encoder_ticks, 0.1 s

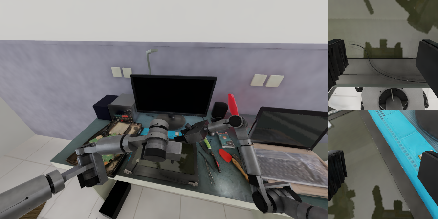R joints 151 -88 -69 -85 37 94 -33, 659 -91 88, 34 68 -65, 82 -56 -16, 72. L joints -3 101 -34 -81 -45 113 -86, 516 2 87, 28 -4 -96, -17 -99 -1, 71. Base. Camera 210 1 578, 83 0 -56, 0 -100 0
3770,1048,1266,1081,2472,3114,1678,72,2017,3196,1656,1121,1536,3335,1072,71,0,0,2048

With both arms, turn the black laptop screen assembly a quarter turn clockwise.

3815,1048,1270,1242,2543,3066,1540,71,2041,3195,1652,1048,1477,3374,1009,72,0,0,2048
